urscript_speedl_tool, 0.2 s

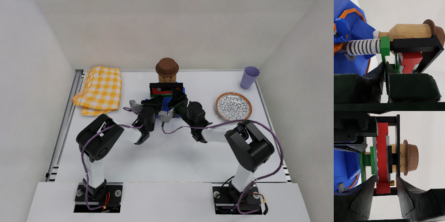R 18 743 560, -64 4 76, 1 -100 7, 41. L -47 790 578, 9 8 99, 2 -100 7, 5. Camera 935, -2 85 53, 100 2 0

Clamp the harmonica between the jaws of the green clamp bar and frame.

speedl(in_tool([0.002, -0.009, -0.058, 0.02, 0.00, 0.01]), a=5) # right
rq_move(146) # right
speedl(in_tool([0.000, 0.009, -0.001, -0.04, -0.05, -0.04]), a=5) # left
rq_move(250) # left
